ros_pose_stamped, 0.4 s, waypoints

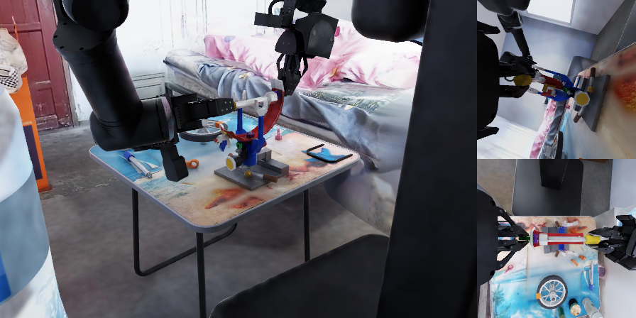R 338 -108 198, 1 24 -97, 100 -6 -1, 7. L 351 76 191, -6 -100 -2, 95 -5 -30, 24. Camera -349 657 461, 69 -61 -40, -66 -75 0
right_pose: {position: {x: 0.3378, y: -0.1081, z: 0.1979}, orientation: {x: -0.722, y: -0.681, z: -0.087, w: 0.087}}
right_gripper: {position: 0.0067}
left_pose: {position: {x: 0.3505, y: 0.0755, z: 0.1912}, orientation: {x: 0.440, y: 0.562, z: -0.576, w: 0.399}}
left_gripper: {position: 0.0237}

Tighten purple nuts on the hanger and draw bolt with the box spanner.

right_pose: {position: {x: 0.3378, y: -0.1087, z: 0.1977}, orientation: {x: -0.719, y: -0.684, z: -0.088, w: 0.087}}
right_gripper: {position: 0.0000}
left_pose: {position: {x: 0.3505, y: 0.0755, z: 0.1952}, orientation: {x: 0.316, y: 0.637, z: -0.650, w: 0.269}}
left_gripper: {position: 0.0000}
